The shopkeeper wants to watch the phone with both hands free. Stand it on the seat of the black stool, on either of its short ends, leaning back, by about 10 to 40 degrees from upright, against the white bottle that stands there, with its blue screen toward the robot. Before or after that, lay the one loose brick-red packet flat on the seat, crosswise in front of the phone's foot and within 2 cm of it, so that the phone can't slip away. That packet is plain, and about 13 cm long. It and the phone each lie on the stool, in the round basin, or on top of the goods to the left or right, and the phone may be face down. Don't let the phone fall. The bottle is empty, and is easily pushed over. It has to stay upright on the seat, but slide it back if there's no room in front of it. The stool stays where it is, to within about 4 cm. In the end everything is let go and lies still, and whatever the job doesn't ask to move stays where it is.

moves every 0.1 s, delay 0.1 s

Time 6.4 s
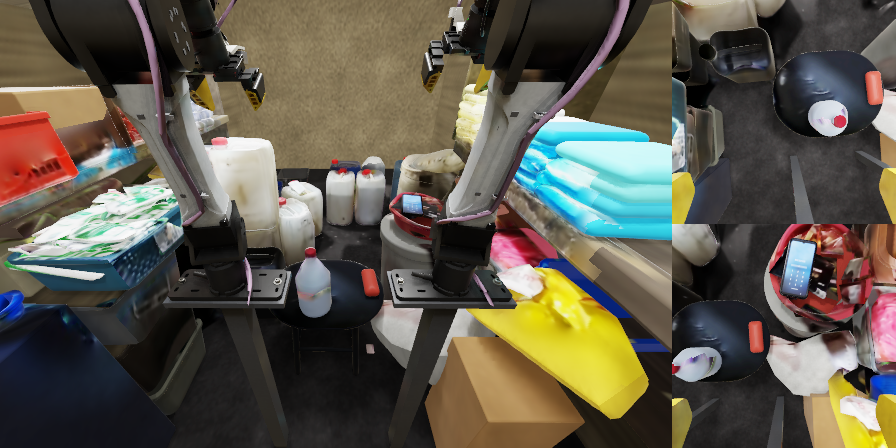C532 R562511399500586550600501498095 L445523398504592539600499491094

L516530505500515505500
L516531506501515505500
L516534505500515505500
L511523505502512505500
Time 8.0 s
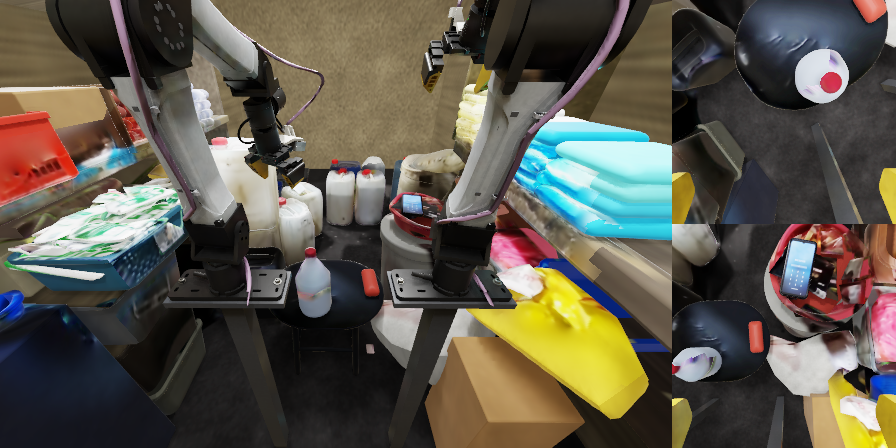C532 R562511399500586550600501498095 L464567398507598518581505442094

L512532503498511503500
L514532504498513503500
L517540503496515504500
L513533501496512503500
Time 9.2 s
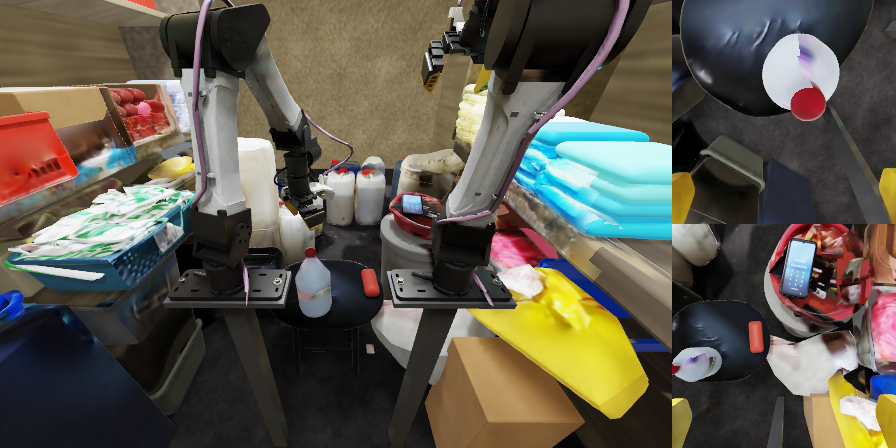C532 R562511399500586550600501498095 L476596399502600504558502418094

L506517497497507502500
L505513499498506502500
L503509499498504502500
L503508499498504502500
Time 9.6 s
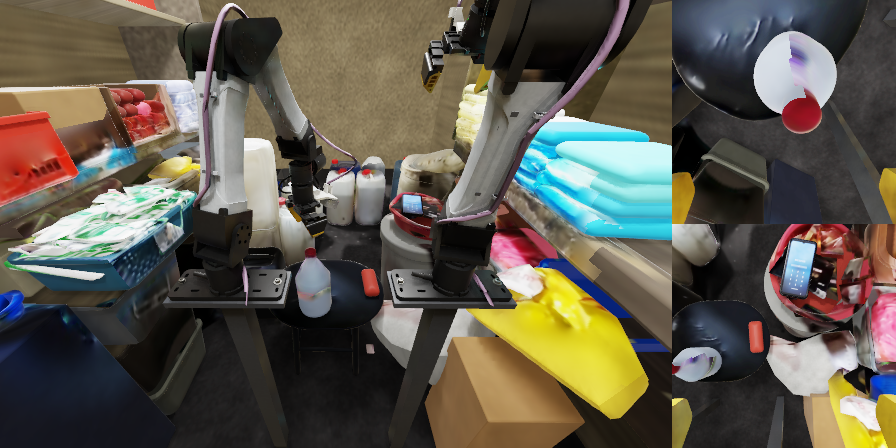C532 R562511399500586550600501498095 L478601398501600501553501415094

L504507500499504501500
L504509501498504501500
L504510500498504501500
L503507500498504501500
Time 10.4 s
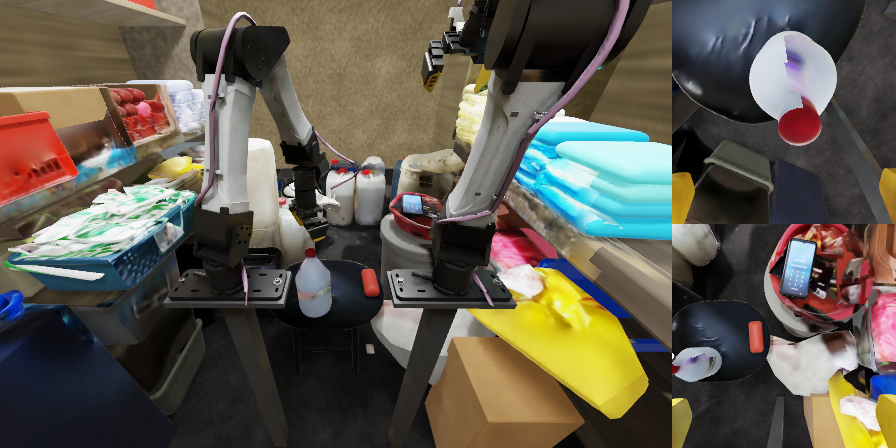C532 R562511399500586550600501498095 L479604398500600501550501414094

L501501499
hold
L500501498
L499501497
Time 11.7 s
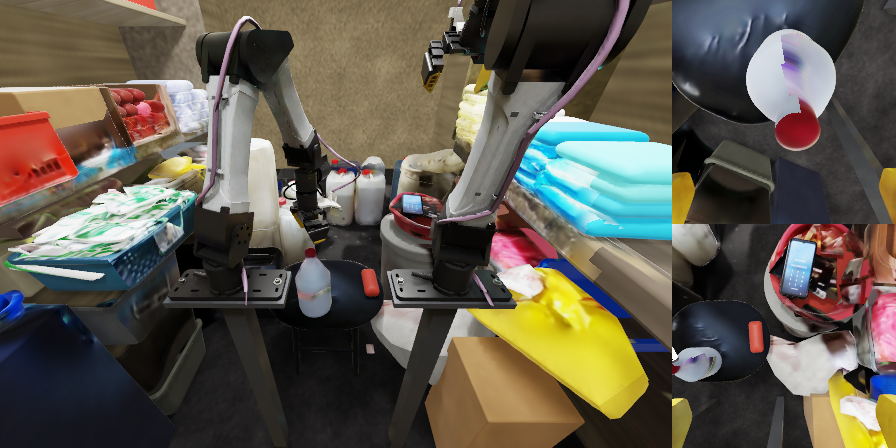C532 R562511399500586550600501498095 L479608397499600499548499412094

L502528495
L502519499
L502515502503498499500
L502513503503498499500
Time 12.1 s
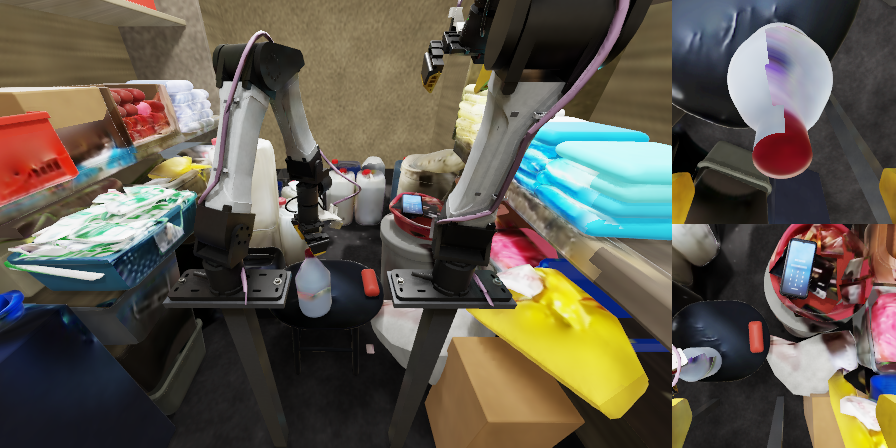C532 R562511399500586550600501498095 L480615396498600498547499412094

L501514501502498499500
L500513499
L500511498
L500509498
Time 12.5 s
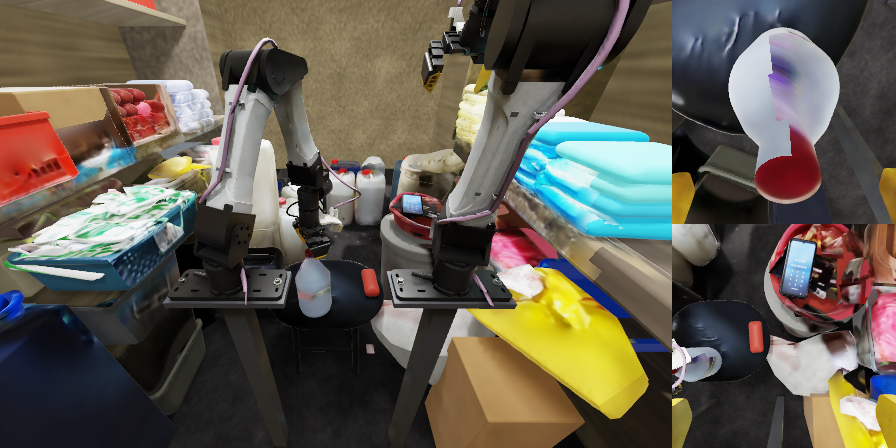C532 R562511399500586550600501498095 L480618396499600499547500412094

L500509498
L500510498
L500509497
L499506497
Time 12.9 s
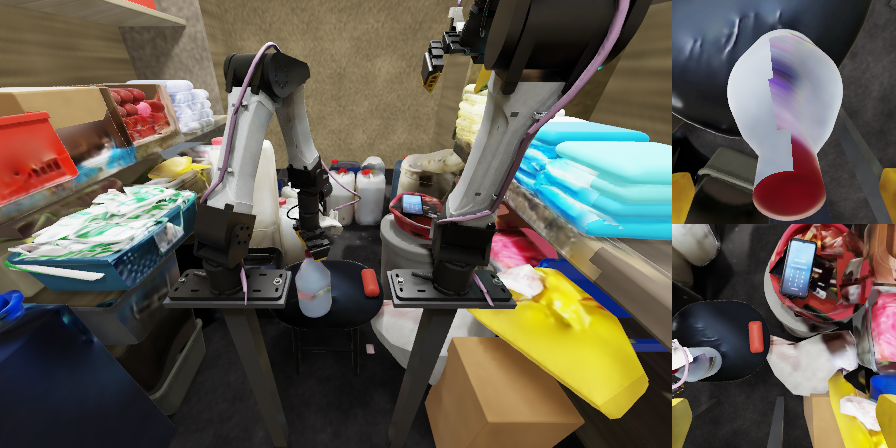C532 R562511399500586550600501498095 L480621396499600499547500412094

L499503498
L499502498
L499502497
L499502497
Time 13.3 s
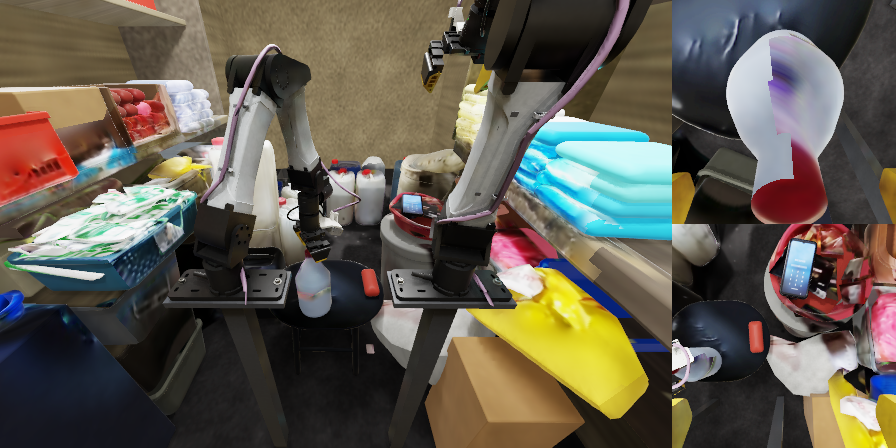C532 R562511399500586550600501498095 L480621396499600500548500412094

L499502497
hold
hold
L501500500500500500460
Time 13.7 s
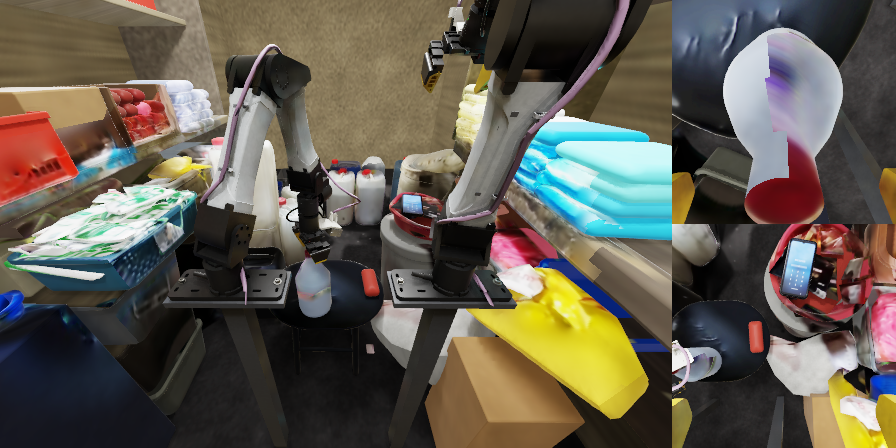C532 R562511399500586550600501498095 L480622396499600500549500413094

L500500500500500500460
L500500500500500500461
L500500499500500500481
L500500499500500500490
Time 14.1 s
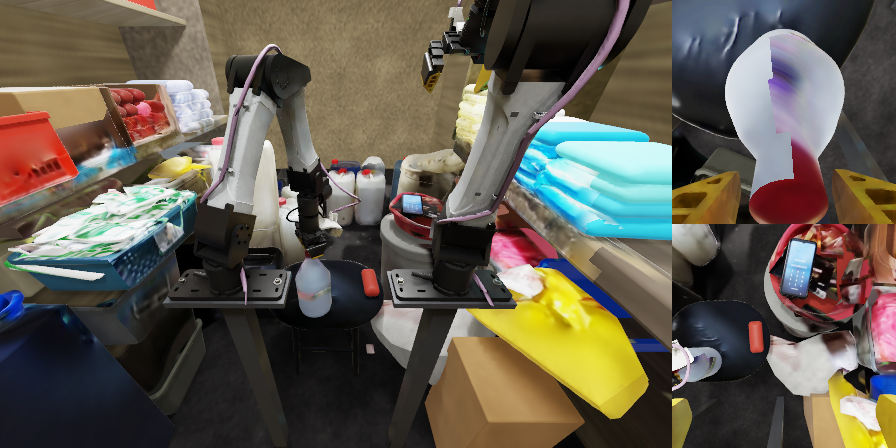C532 R562511399500586550600501498095 L480622396499600500549500413042

L500500499499500500495
L500500499499500500495
L500500500500500500495
L501500501500500500505
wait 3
L501496504
L501493508
L501489516
L501486523
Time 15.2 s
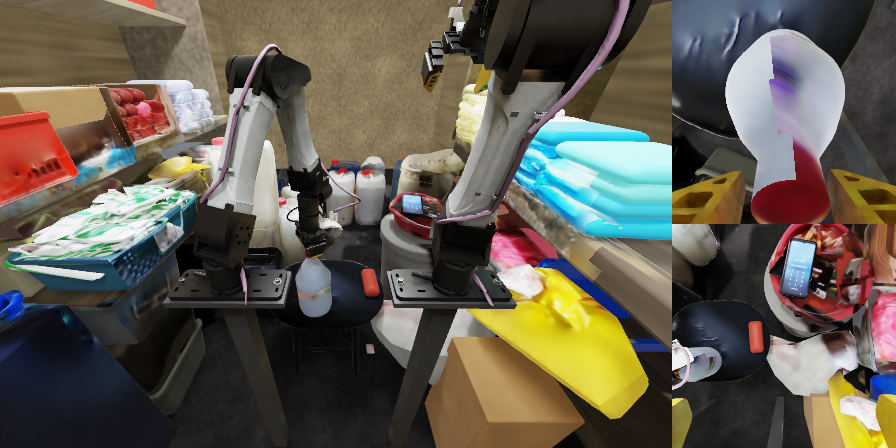C532 R562511399500586550600501498095 L480621397499600500549500413042

L500487530
L497490534
L494495536
L493497536
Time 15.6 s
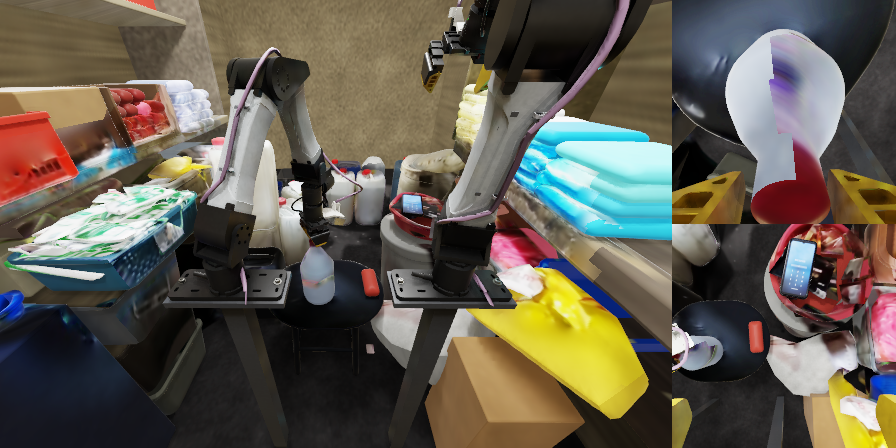C532 R562511399500586550600501498095 L482618409500600502550502413042

L493497536498502501500
L494497537
L494497538
L494497538
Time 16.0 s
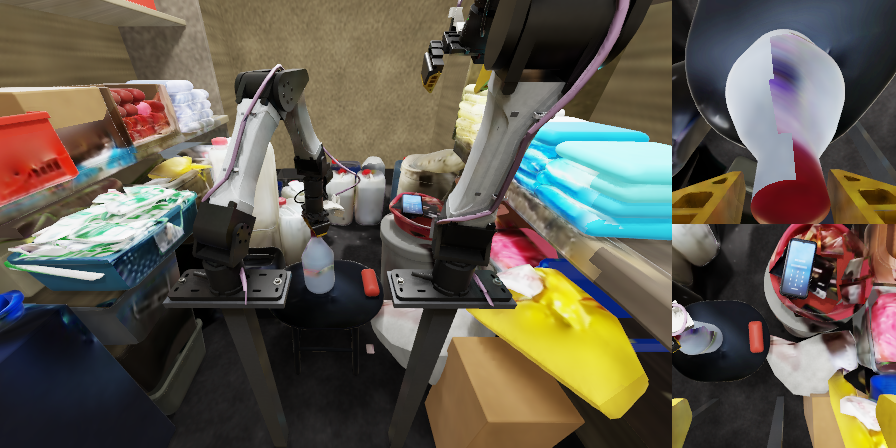C532 R562511399500586550600501498095 L482618422500600502550502413042

L493497536
L492497531497501501500
L492497521497501501500
L492500516497501501500
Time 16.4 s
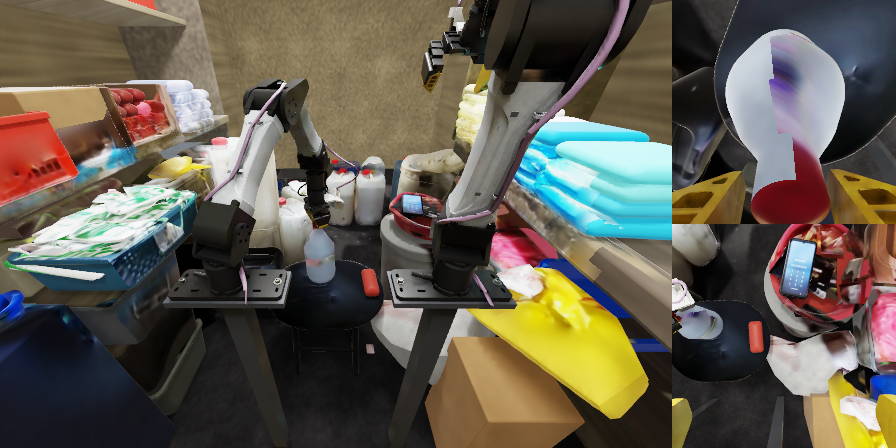C532 R562511399500586550600501498095 L482619434500600503550502413042

L493501512497501501500
L493502513
L493501511
L493500509
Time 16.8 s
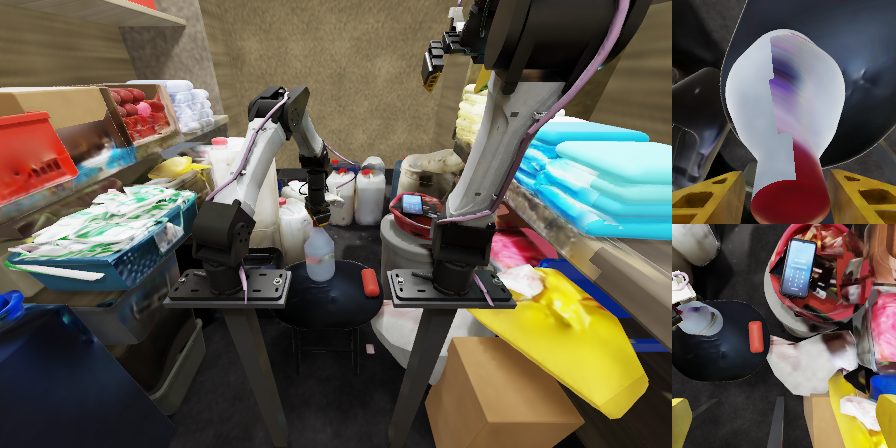C532 R562511399500586550600501498095 L482620438499600500549501413042

L493501509
L493502510
L493502510
L493501509
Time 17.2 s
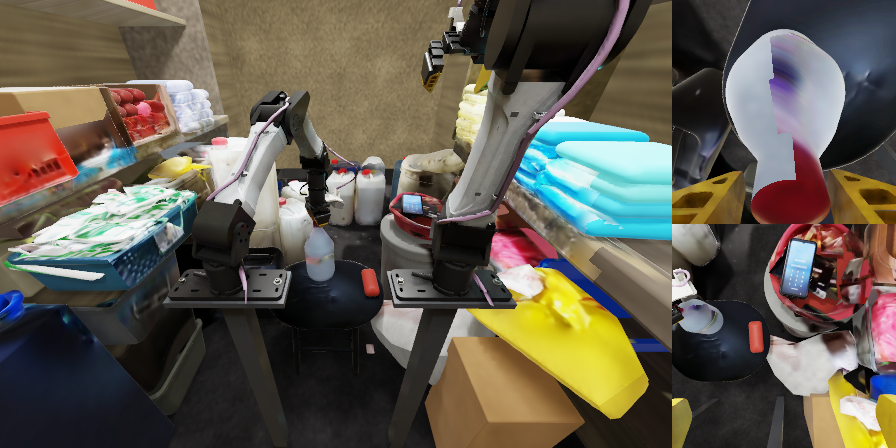C532 R562511399500586550600501498095 L482622439499600499549500413042

L493502509
L493502508
L493501506
L493501506
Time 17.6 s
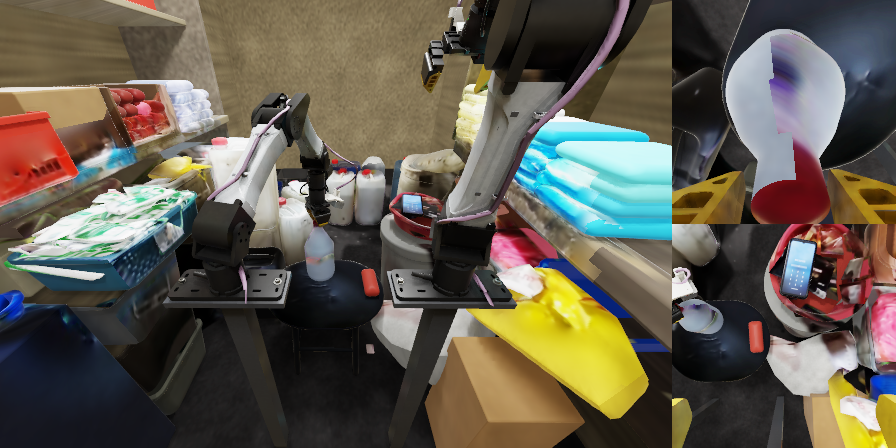C532 R562511399500586550600501498095 L482622440499600499549499413042

L493501506
L493501506
L493501505
L495501504
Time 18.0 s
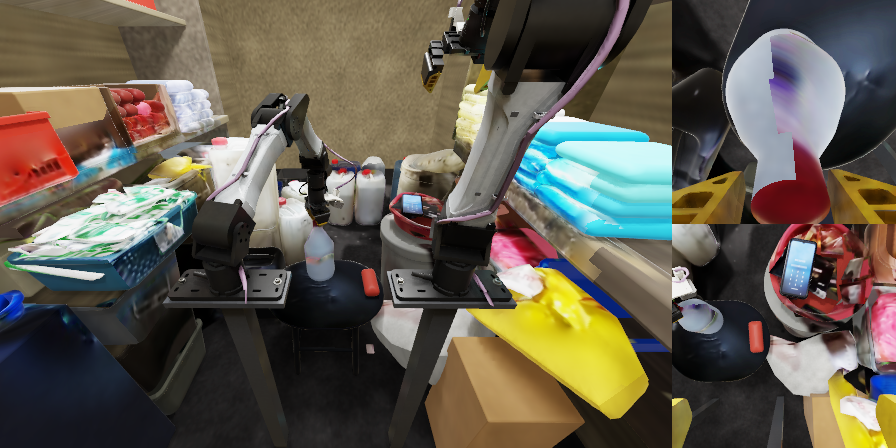C532 R562511399500586550600501498095 L482622440500600498549498413042

L497501504
L498501503
L498501503
L498501503
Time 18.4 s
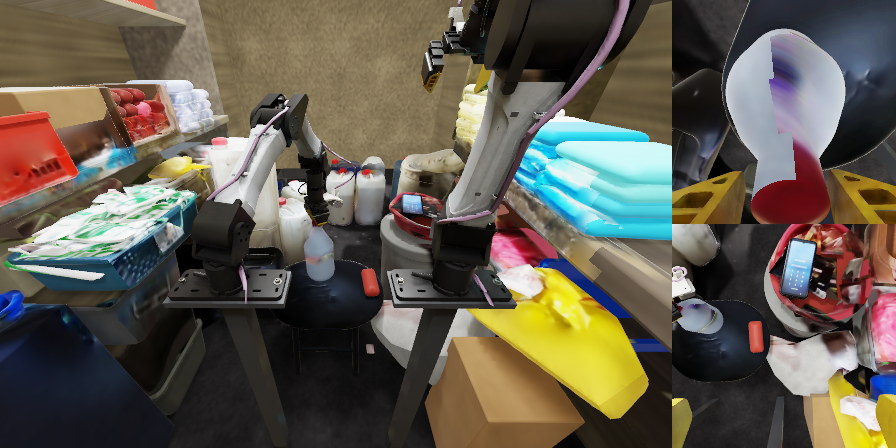C532 R562511399500586550600501498095 L481622441500600498549498413041

L498501503
L498501503
L498501503
L499501503
L499501502
L499501502
L499501502
L499501502
L499501502
L499501502501500500540
L499501502501500500540
L501500497499500499537
L505497491496501498514
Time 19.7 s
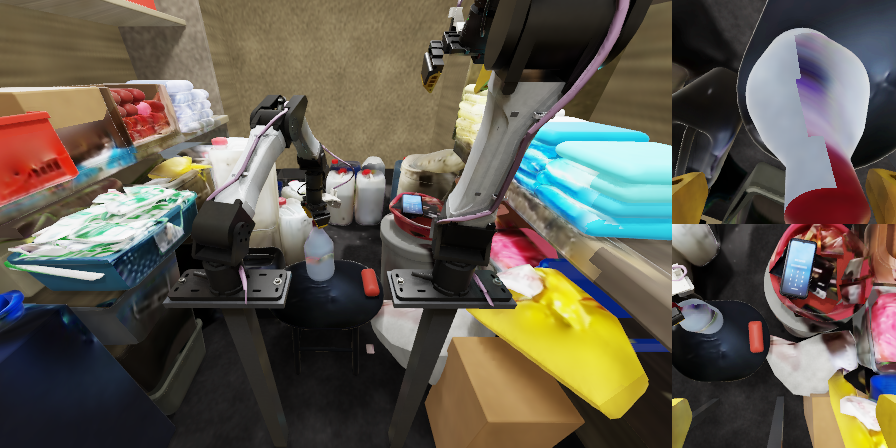C532 R562511399500586550600501498095 L479623444498600503550504413087

L507496489495501498507
L507496489495501498500
L507496491496501497500
L506496494497501497500
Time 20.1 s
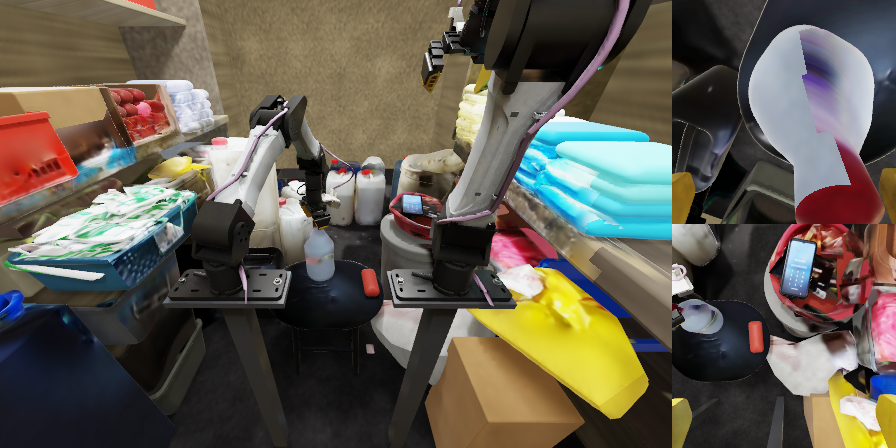C532 R562511399500586550600501498095 L479623443498600501550502413094

L504496496
L503496499
L502496500
L502497502
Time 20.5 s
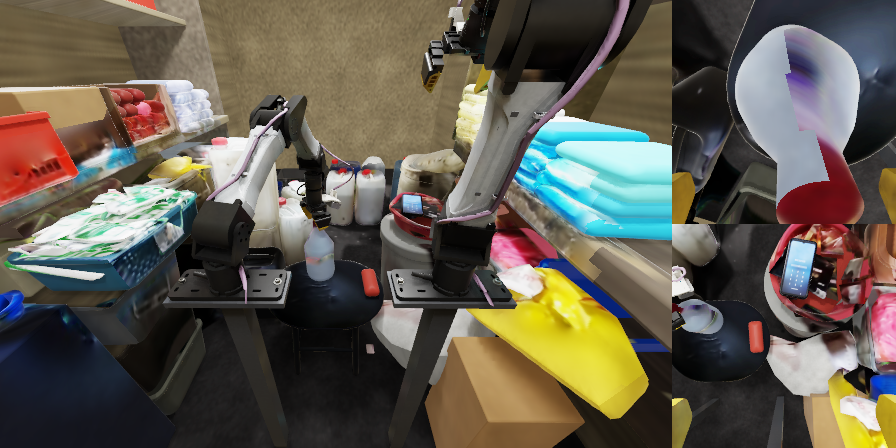C532 R562511399500586550600501497095 L480623441500600499549499413094

L501497502
L501497502
L501497502
L501497502
L501497502
L501497502
L501497502
L500497502
L500497502
L500497502
L500497502
L500498502
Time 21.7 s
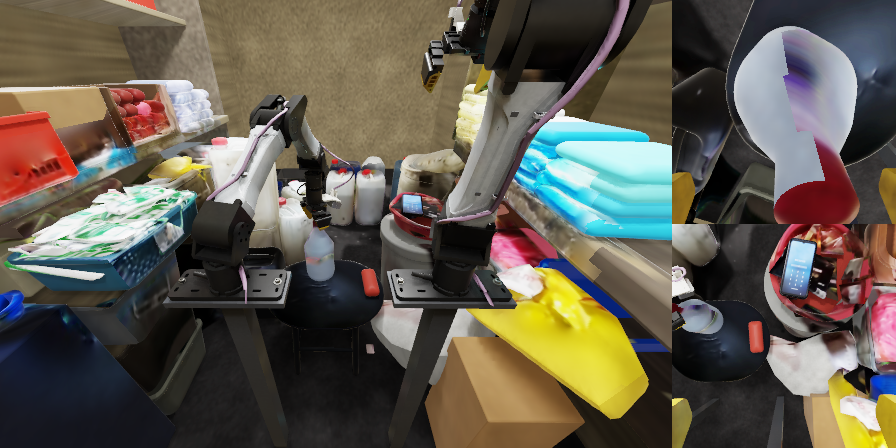C532 R562511399500586550600501497095 L480622441500600499549499413094

L499500501
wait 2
L499494500
L499487500
L500475500
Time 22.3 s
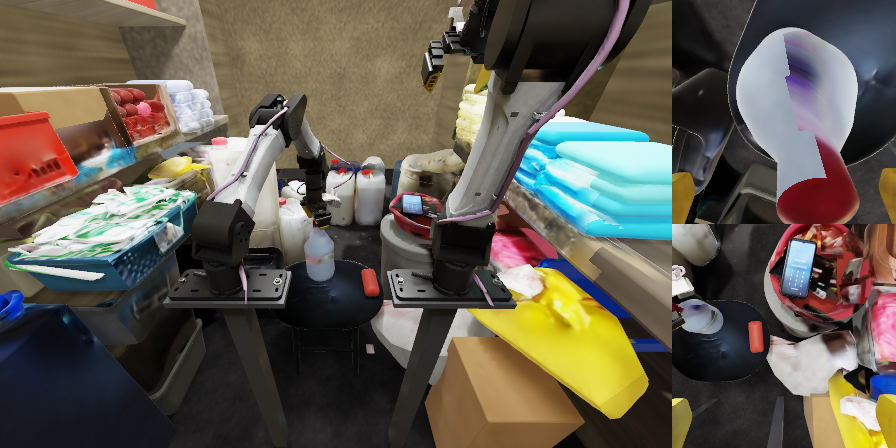C532 R562511399500586550600501497095 L480621442500600500549500413094

L500466499
R501509506 L507464497500496501500
R502519512500501500500 L514467494500493501500
R502530519500502500500 L525479490501489501500
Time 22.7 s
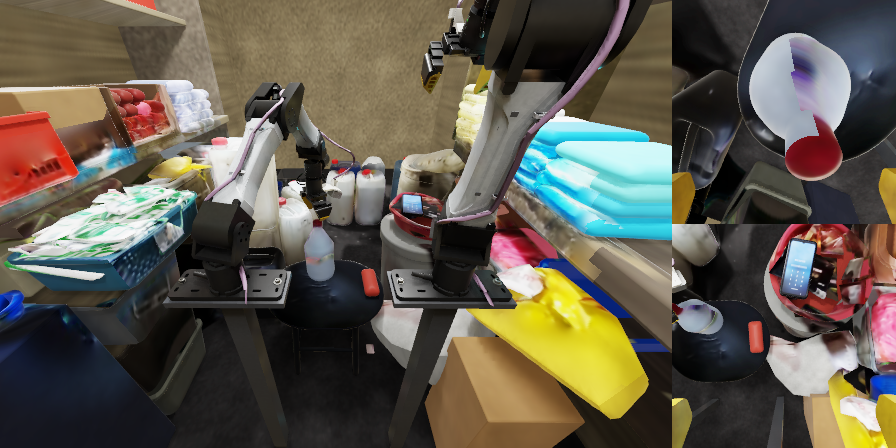C532 R563514399500587549600502497095 L482610443501600502550502413094

R503533524501503500500 L532490488501485500500
R503530526503504499500 L532497488501484500500
R504529529504504499500 L531505488502481500500
R504532531504504499500 L530508490503479500500
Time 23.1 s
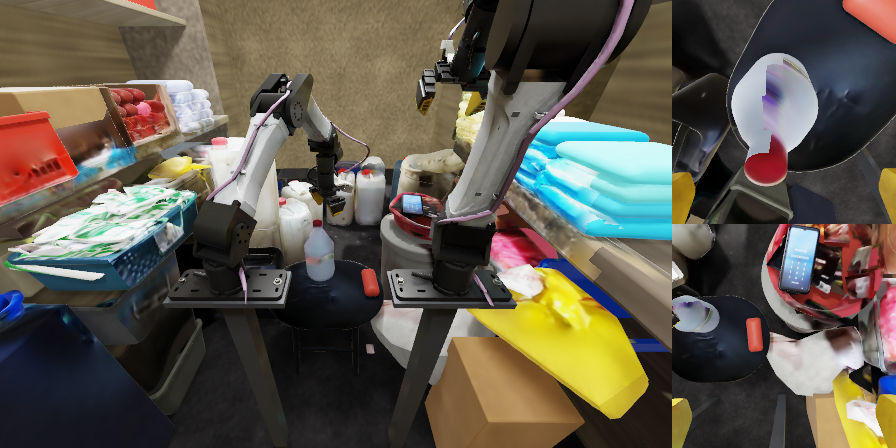C532 R563525404501588547600502495095 L494608438501600503558502419094

R505535532503504499500 L532510492505478500500
R504524525503504499500 L523507499506482500500
R504523525504504499500 L522512500507482499500
R504525526504504498500 L521518499507481499500
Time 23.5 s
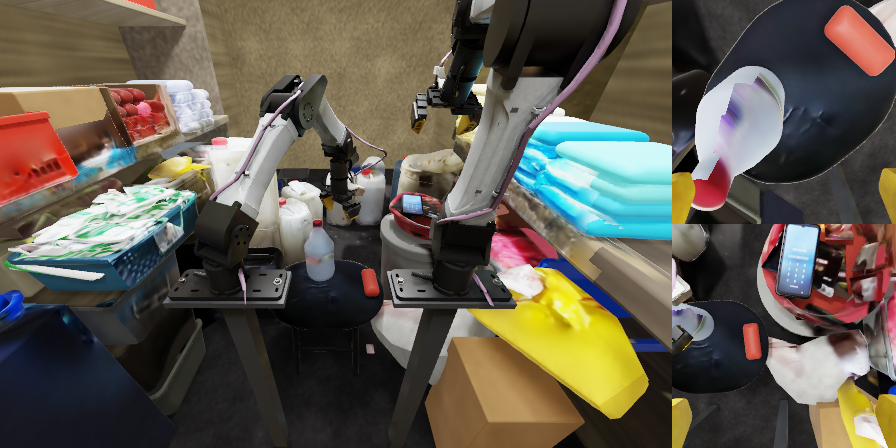C532 R564536411502588548600502492095 L504610434502600506569503428094

R503534528503504499500 L525523497508479499500
R503527523501503499500 L519519499507484500500
R503526524502503499500 L519526496507484499500
R504526526503504499500 L515535494506482499500
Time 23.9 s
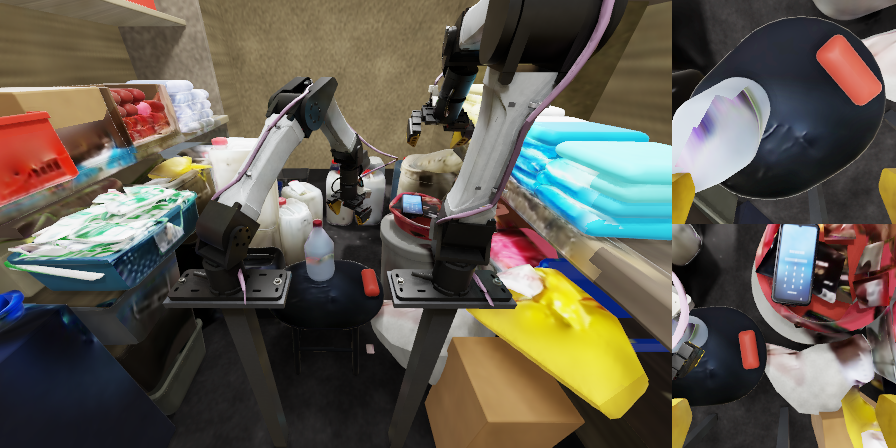C532 R564546417503588547599502490095 L513613432503599513578506438094

R503534528503504499500 L516544491507480500500
R502529521502503499500 L510539494505483501500
R502528521502503499500 L510545490505483500500
R503527524503504499500 L506549487505482500500
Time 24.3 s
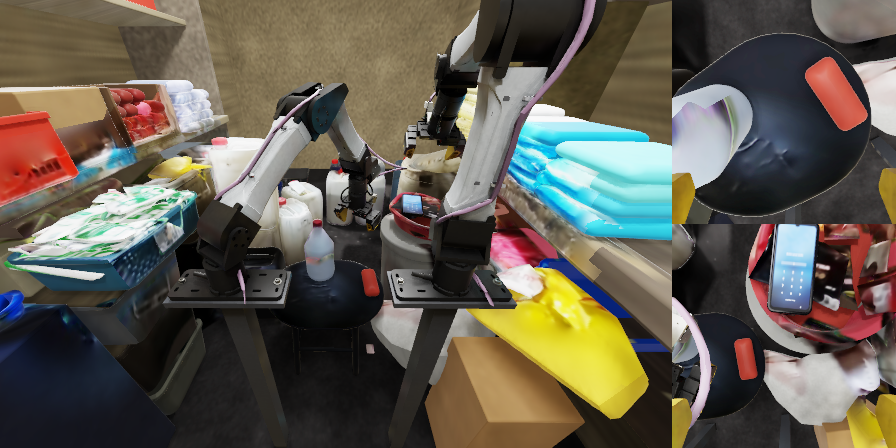C532 R565556422505588547599502487095 L519619429504598519586507450094

R504534528503504499500 L506554485506480500500
R502529521501503499500 L503546488504484501500
R502529521501503499500 L504545488505483500500
R502528524503504499500 L504544489506482499500
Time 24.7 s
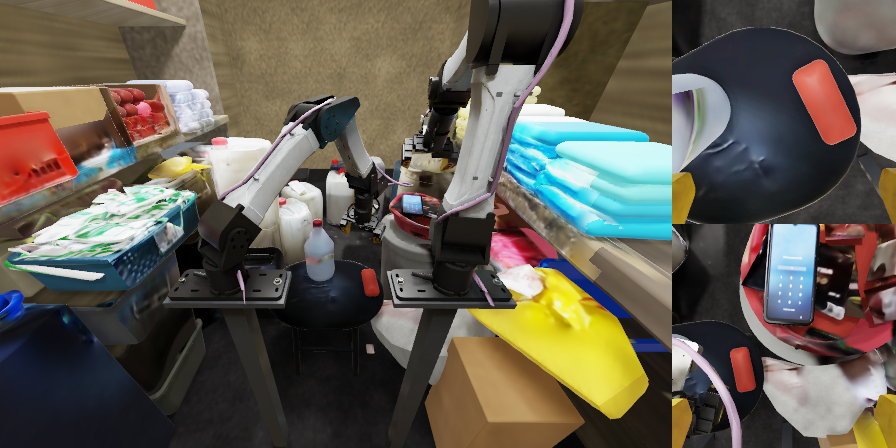C532 R566565429506588546599501485095 L523628424503597523592506462094

R503535527503504499500 L505549487508480499500
R502529520501503499500 L501545487505484500500
R502529519501503499500 L500546486505483500500
R502529522502504499500 L500546489507482499500
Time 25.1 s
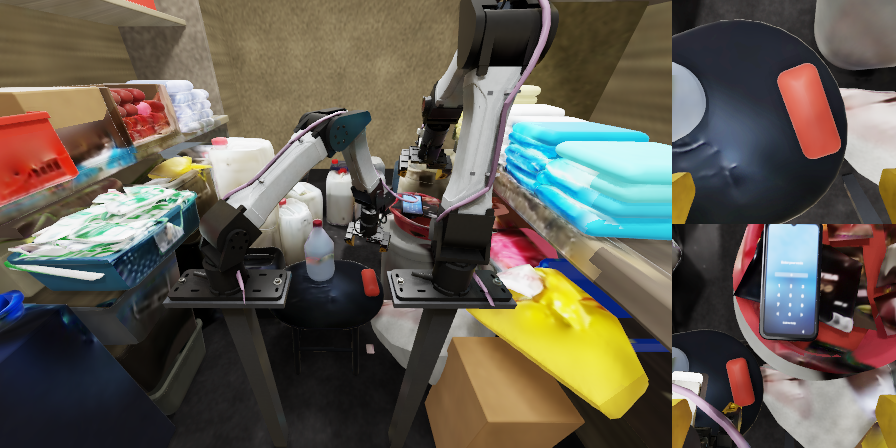C532 R567575434507588546598501482095 L527637420503596528596505474094

R503533525502504499500 L501548490508481498500
R502527521502503499500 L498544490506484499500
R502519521503503499500 L498540491506486500500
R502510523505503499500 L497534496507487499500
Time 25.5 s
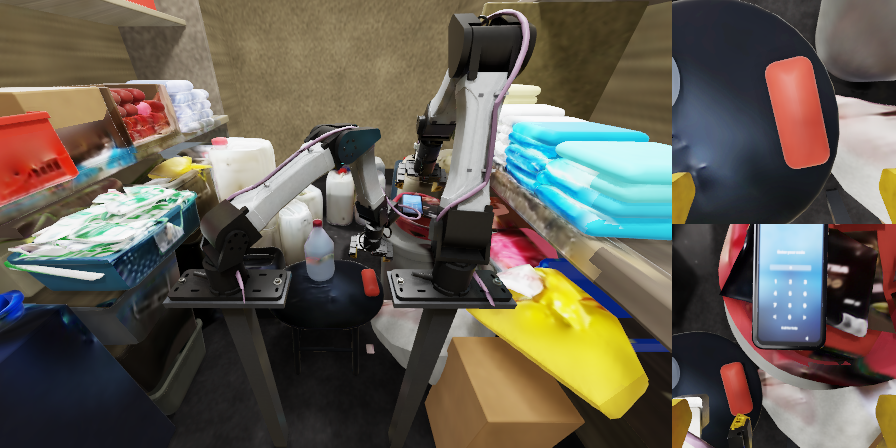C532 R567587438508590544598501480095 L529646416501595532599503487094

R502509523505503499500 L498532499507488499500
R502511520503502499500 L497531498506489500500
R501510516502502499500 L496529498505490500500
R501507515502502499500 L494526498505491501500
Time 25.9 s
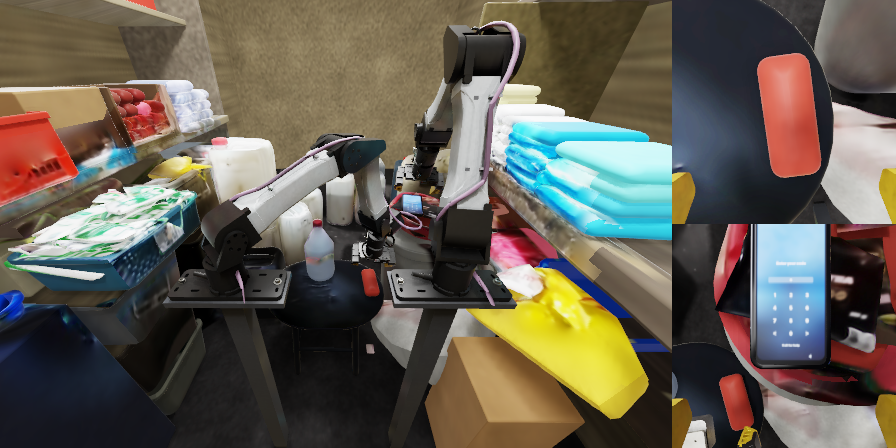C532 R568591442509589545598501478095 L532651415502593536600500495094

R501504512502501498500 L492523499504493502500
R501503512502501499500 L491523499504494502500
R500505512 L491524498504494502500
R500507512 L492526496503494502500
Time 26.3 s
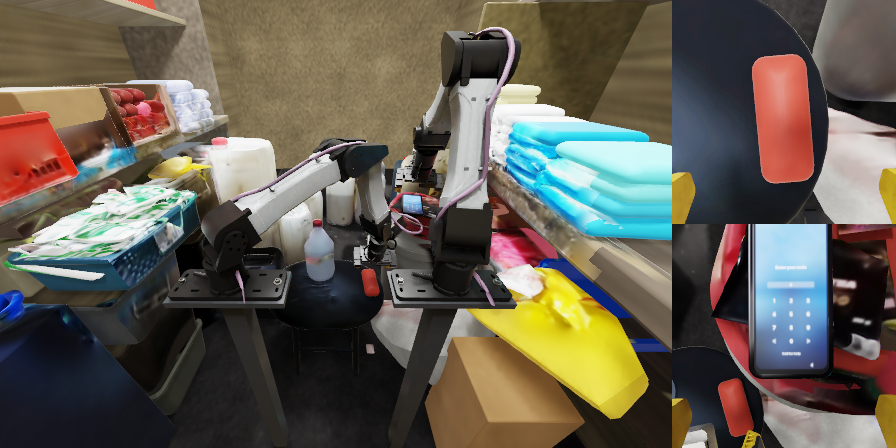C532 R568592443509588546597501478095 L533652415502592539600498499094

R500507511 L491527495503494503500
R500505509 L490524496503495503500
R500502509 L489521497502496503500
R500500509 L488519499502496503500
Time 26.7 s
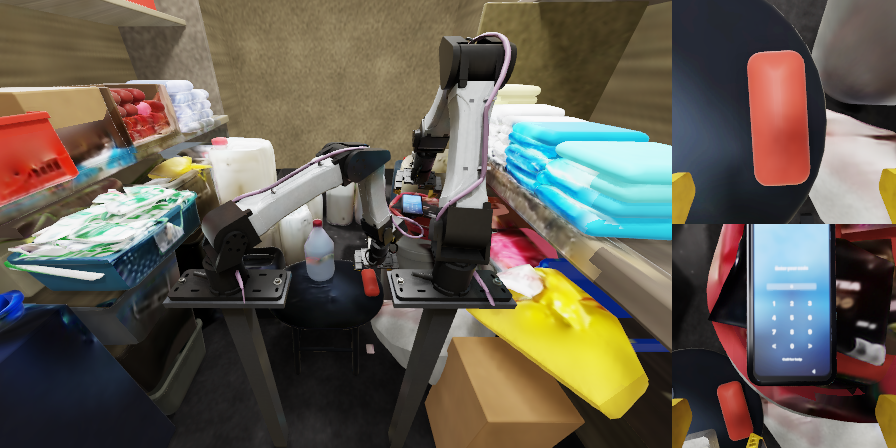C532 R568594444509589545597501478095 L533654414502592540600498501094

R500499508 L488518499502496503500
R500500507 L487519498502497504500
R500501507 L487519498502497504500
R499501506 L488517497501498504500
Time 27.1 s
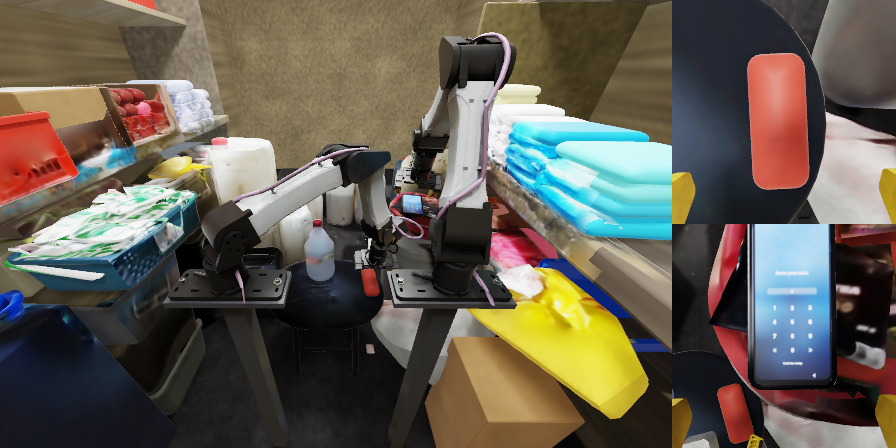C532 R568594445510588546597501477095 L533656415501591541600498503094

R500500503 L491511497500498503500
L497503500
L502498503
L502498502
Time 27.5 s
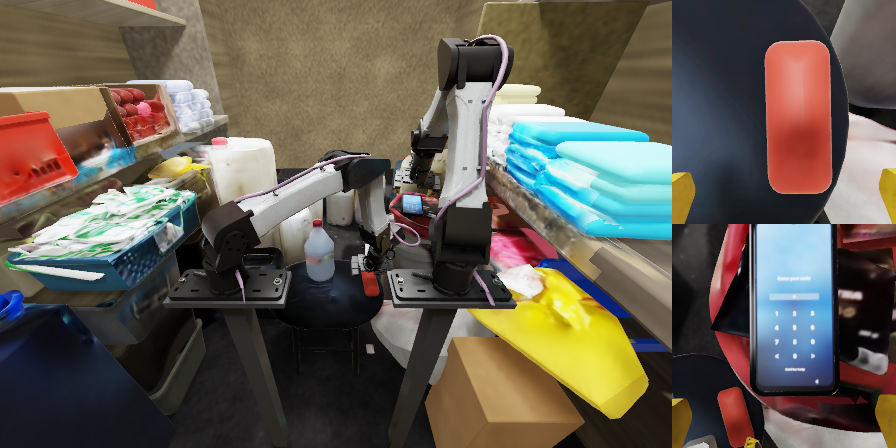C532 R568594446510588546597501477095 L530659414498591541600501504094

hold
L499500498
L499500498
L499500498
L499500498
L499500498
L499500498
hold
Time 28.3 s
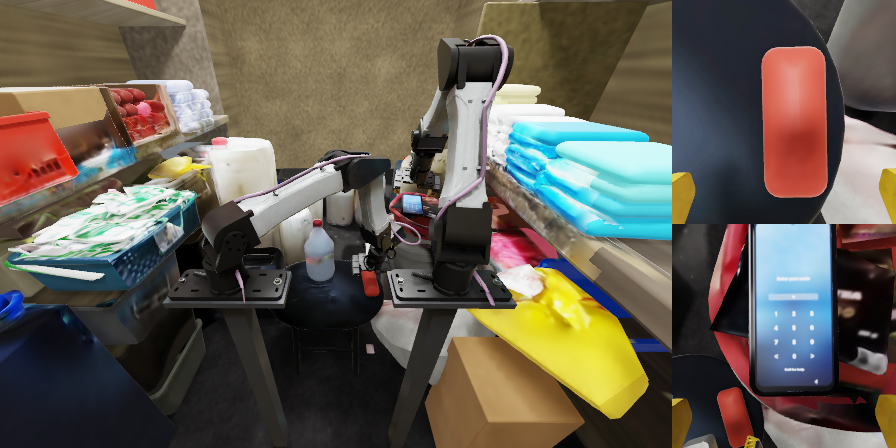C532 R568594446510588546597501477095 L530659414498591541600501504094

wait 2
R502506504501501500500 L501506502
R504513509 L503513504
R508525515502501502500 L505525508
R510534517502501503500 L504533509
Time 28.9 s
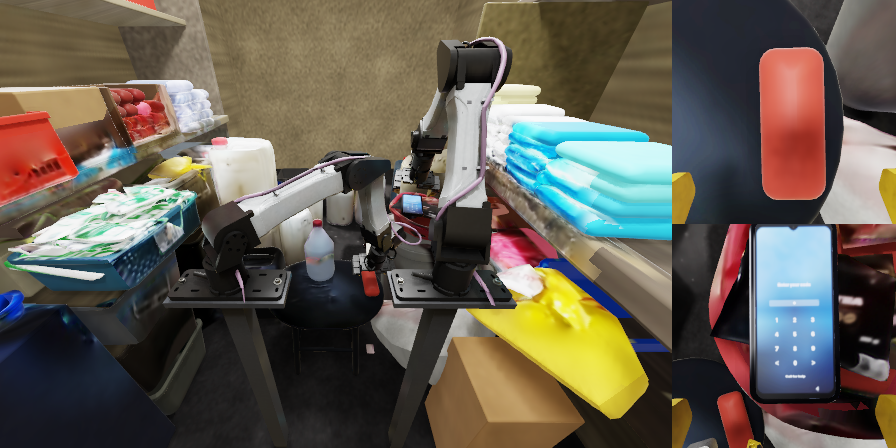C532 R568597449510587548597501477095 L532661416498591542600500504094

R508528512 L498529506
R507523512 L496527504
R504516513503499502500 L497524507
R503515516503499502500 L499523511
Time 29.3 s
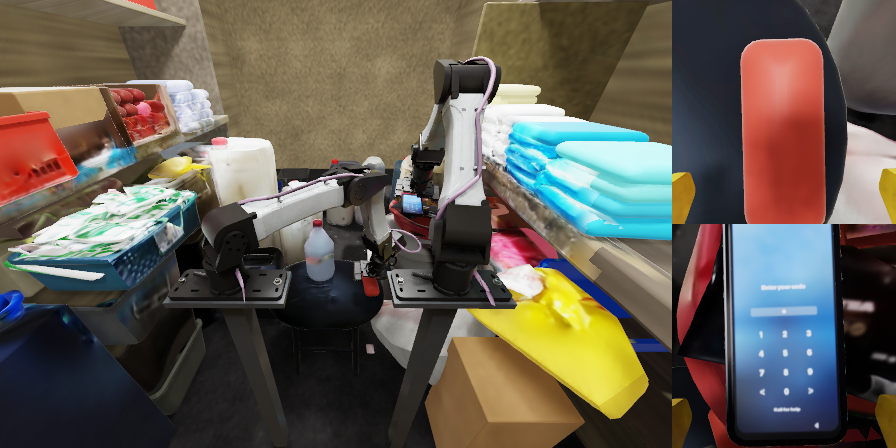C532 R571605452510587548597502475095 L534669417498591542600500504094

R502515510 L496519509
R501515505 L493517506
R500513503 L493516506
R500512503 L495515506
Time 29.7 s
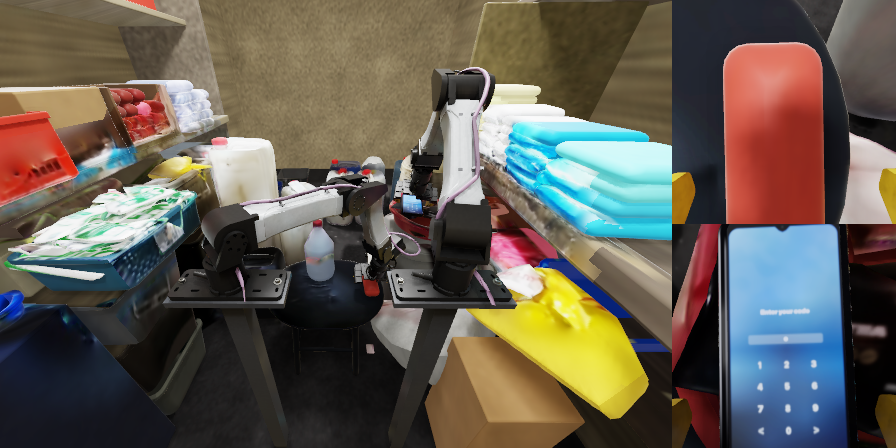C532 R572609455510587549597503475095 L534674419498591542600500505094

R500512503 L494514506
R500511502 L494513505
R500511502 L494513505
R500511502 L495513505
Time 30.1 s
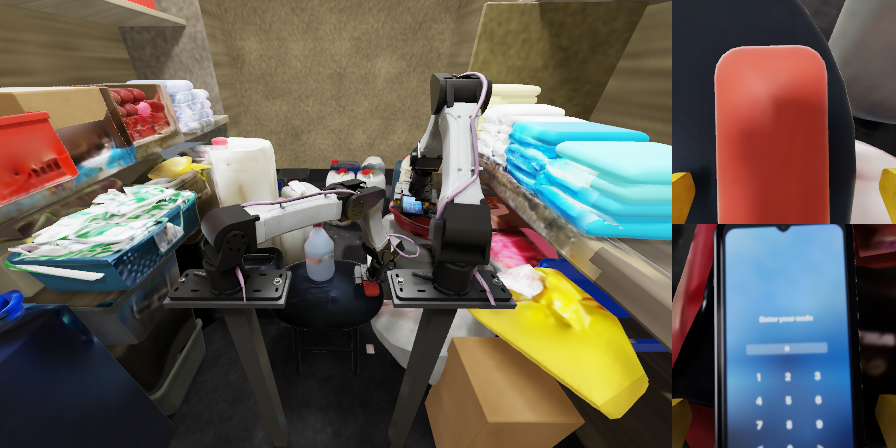C532 R572611457510586549597503475095 L534677420498591542600500505094

R500509501 L495510503
R500508499 L494508502
R500506498 L495506502
R500506498 L495506502
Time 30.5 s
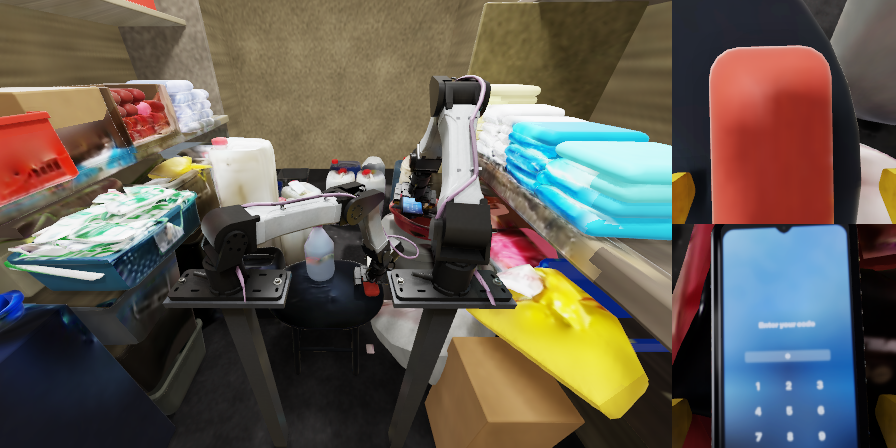C532 R572612458509586549597503475095 L534678421497591542600501505094

R500505498 L495506502
R499504498 L495506502
R499501499 L496505502
L498503501
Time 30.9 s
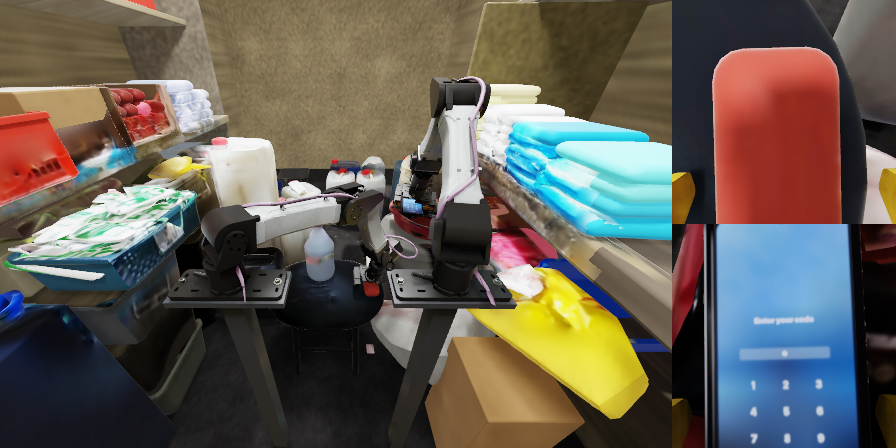C532 R572613457508587549597505475095 L532679421497591541600501505094

hold
L502499500
L502499500
hold
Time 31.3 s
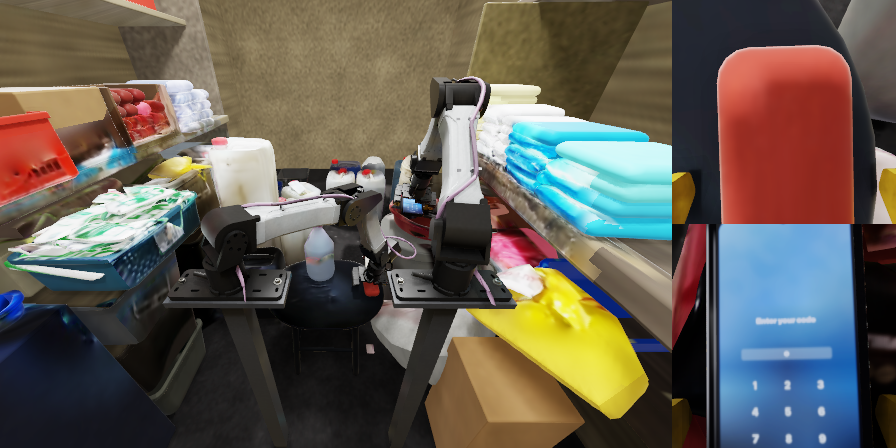C532 R572613457508587549597504476095 L532679421497591541600501504094

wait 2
R500500499500500500460 L501499500501500499460
R500500499500500500460 L501499500501500499460
R499500499501500500460 L501499500501500499468
R499500499500500500460 L501499500500500500489
